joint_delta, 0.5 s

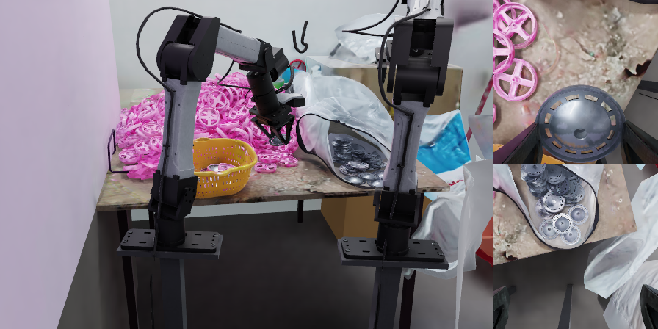R joints -14 78 99 -85 -6 -12, 274 -280 306, 44 -1 -90, -1 -100 1, 98. L joints -30 101 82 -51 8 18, 339 8 135, 23 -29 -93, -76 -65 2, 57. Camera -869 18 554, 92 6 -38, 6 -100 1

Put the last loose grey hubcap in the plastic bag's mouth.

R500500500500500500501 L430584578569468417497
